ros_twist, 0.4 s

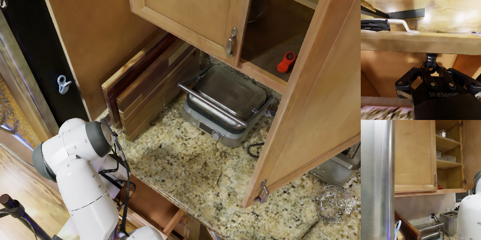R 336 318 -117, 17 -4 -99, 13 99 -2, 33. Camera -134 -256 1480, 47 25 -85, 48 -88 0

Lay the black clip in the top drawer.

twist: {linear: {x: 0.002, y: 0.000, z: -0.018}, angular: {x: 0.00, y: 0.00, z: 0.00}}
gripper: {position: 0.000}
